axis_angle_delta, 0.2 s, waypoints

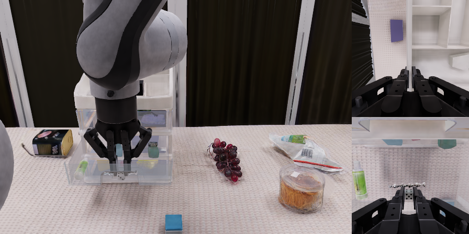R 383 110 97, -1 0 -100, -2 -100 0, 14. L 624 163 235, -1 0 -100, -100 2 1, 5. Camera -180 22 445, 92 -4 -40, -4 -100 0

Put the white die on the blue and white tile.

right position: 0.1 0.0 2.7; rotation: -0.31 -0.69 -0.65 0.1; gripper: 0.0
left position: 0.0 0.0 0.0; rotation: -0.94 0.23 0.25 0.1; gripper: 0.0
